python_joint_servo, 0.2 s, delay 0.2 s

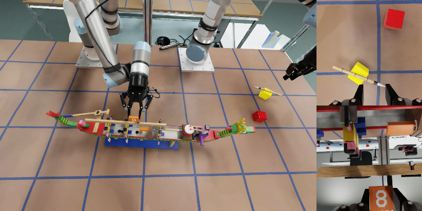R joints 121 -56 115 -223 -123 -170, 596 -41 233, 97 -6 -25, 7 100 0, 35. L joints -29 -94 -106 -70 90 61, 356 748 220, 0 0 -100, 1 -100 0, 33. Camera 816 17 706, -50 7 -86, 2 100 6
right.servo_j([2.108, -0.973, 2.016, -3.897, -2.152, -2.976])
right.gripper.move(0.035)
left.servo_j([-0.501, -1.640, -1.843, -1.222, 1.565, 1.068])
left.gripper.move(0.033)

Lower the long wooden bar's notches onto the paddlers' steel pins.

right.servo_j([2.111, -0.919, 2.012, -3.937, -2.153, -2.969])
right.gripper.move(0.000)
